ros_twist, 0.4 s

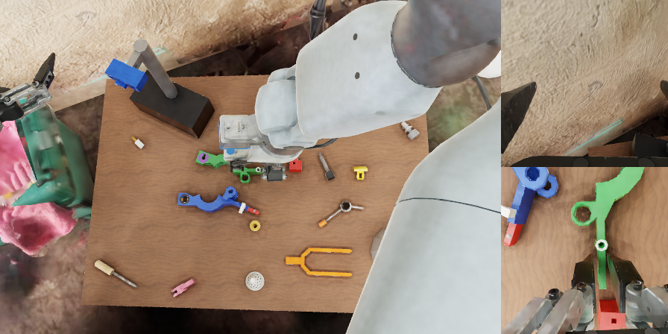R 368 -129 116, -1 18 -98, 100 7 0, 14. L 481 209 383, 95 -15 -28, -15 -99 -1, 101. Camera 147 -199 967, 26 11 -96, 3 -99 -11

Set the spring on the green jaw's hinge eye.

right_twist: {linear: {x: -0.003, y: -0.005, z: 0.028}, angular: {x: 0.01, y: 0.00, z: 0.01}}
right_gripper: {position: 0.013}
left_twist: {linear: {x: 0.000, y: 0.000, z: 0.000}, angular: {x: 0.00, y: 0.00, z: 0.00}}
left_gripper: {position: 0.101}
